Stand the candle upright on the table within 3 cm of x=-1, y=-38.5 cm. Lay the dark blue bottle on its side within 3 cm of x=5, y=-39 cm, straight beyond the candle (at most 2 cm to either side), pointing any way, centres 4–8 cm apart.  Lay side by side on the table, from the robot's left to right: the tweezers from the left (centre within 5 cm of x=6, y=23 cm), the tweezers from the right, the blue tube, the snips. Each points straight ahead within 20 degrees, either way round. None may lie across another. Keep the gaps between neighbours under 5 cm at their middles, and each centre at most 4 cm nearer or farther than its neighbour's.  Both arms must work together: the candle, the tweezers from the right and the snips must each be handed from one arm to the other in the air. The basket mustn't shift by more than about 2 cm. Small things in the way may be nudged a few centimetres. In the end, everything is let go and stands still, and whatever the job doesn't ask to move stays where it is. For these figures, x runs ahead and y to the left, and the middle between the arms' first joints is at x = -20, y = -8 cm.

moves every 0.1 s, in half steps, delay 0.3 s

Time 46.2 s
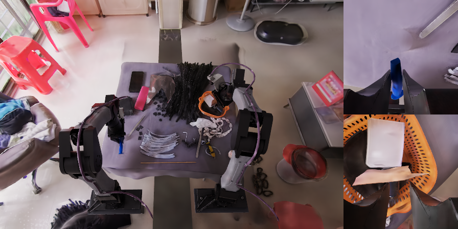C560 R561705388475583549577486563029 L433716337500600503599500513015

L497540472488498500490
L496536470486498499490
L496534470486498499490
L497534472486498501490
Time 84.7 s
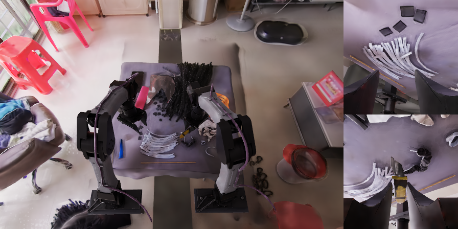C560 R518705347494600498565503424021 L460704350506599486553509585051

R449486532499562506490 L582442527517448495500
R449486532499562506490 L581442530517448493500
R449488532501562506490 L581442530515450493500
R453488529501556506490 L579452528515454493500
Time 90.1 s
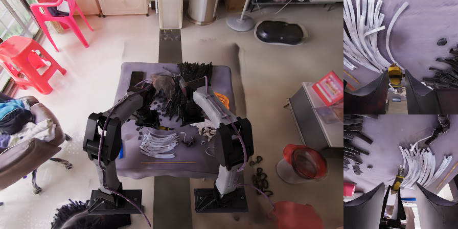C560 R511693352497600501518502402052 L477708352510599494517504598022

R560488495506470477500 L444494472503566495490
R554492496504476479500 L443496470501566496490
R542498496503484483500 L444494472501566496490
R532504496500492488500 L442498470501564496490
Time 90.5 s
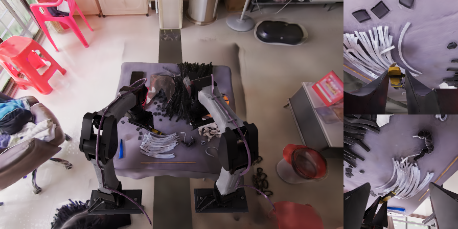C560 R520688351508599507536504407086 L469709350510599491543504590022

R524508496498496490500 L440502471499564496490
R522510496496498491500 L438502471500564498490
R522510496497500493500 L438502473500566498490
R520510496497500493500 L436506471498566500490
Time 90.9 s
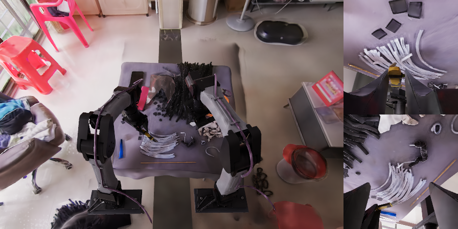C560 R523687351512599510544504410086 L462709347510599488568502574022

R518510497497502494500 L433510470498564500490
R511510494 L429512471498564502490
R507510493 L434518472498560502490
R503506495 L437522477498556502490
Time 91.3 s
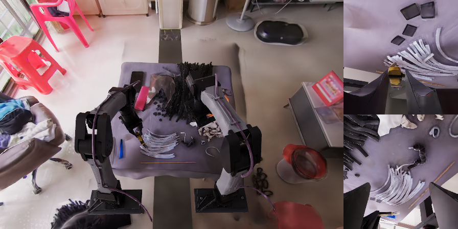C560 R525687351513599511544504411086 L454710343509598484586500551022

L452516485500540502490
L464520491500530502490
L470526493500520502490
L475528495498516502490
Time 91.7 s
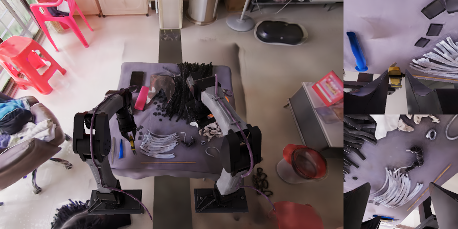C560 R526688350515598510544502410086 L447713339506598480596500527022

L476526492497512505490
L478524492497510505490
L480522492497508505490
L483522495496506503490
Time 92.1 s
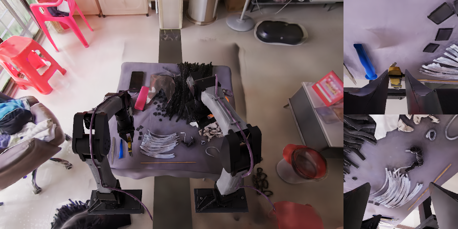C560 R526688350515598509544502410086 L444716338505598481598499518022

L485524495496504503490
L485526495
L486518492
L486512492
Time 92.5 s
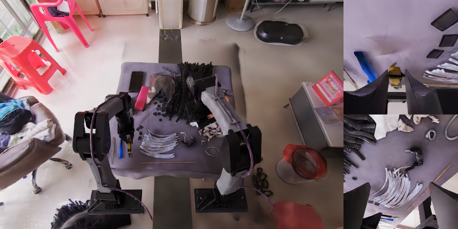C560 R526688350515598509544502410086 L444719338504598481599499515022

L487508494
L487506494
L487506496
L487506496
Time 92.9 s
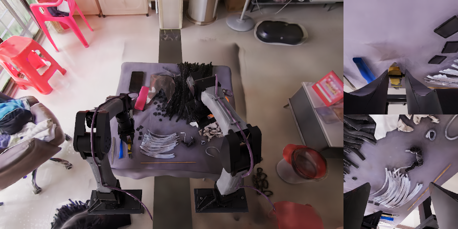C560 R526688350515598509544502410086 L444721338504598481599499515022

L487506496
L491504498
L496502499
hold
hold
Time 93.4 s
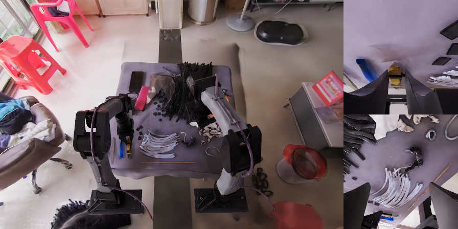C560 R526688350515598509544502410086 L442722338503598480599500515022

hold
L500500500500500500514
L500500500500500500511
L500500500500500500508
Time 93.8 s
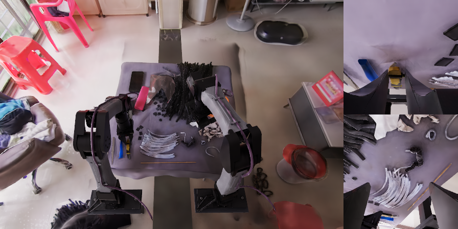C560 R526688350515598509544502410086 L442722337503598480599500514022

hold
hold
hold
hold
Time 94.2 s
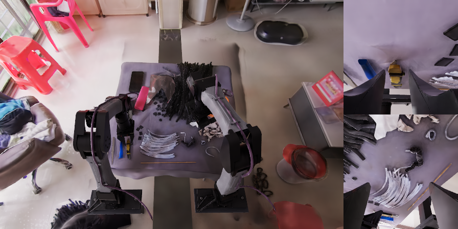C560 R526688350515598509544502410086 L442722337503598480599500514033

hold
L500482502
L500464502
L493428505513500502500
L487392517529500503500
L478372522550500505500
L469372520560502507500
L467390506558502507540
L466410490550502507540
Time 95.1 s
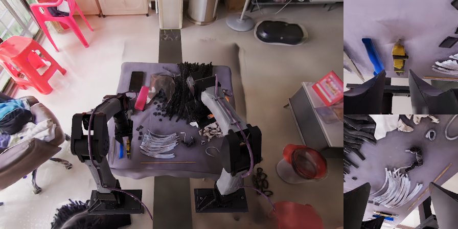C560 R526688350515598509544502410086 L441714335502598481599501514033

L469426487542502506536
L471432489540502507515
L478444492534502506508
L482452493527502505500
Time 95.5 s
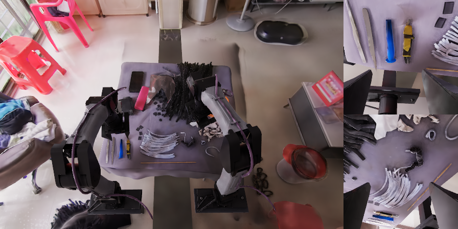C560 R526688350515598509544502410086 L436697336499599511599499514075

L489468496517502505500
L493480497511502502500
L498486498508502500500
L498486500506500501500
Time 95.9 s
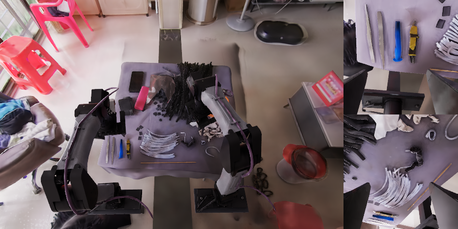C560 R526688350515598509544502410086 L432690334497596526599500514086

L500484500508500500500
L500484500508500500500
L500486500506500501500
L500492502
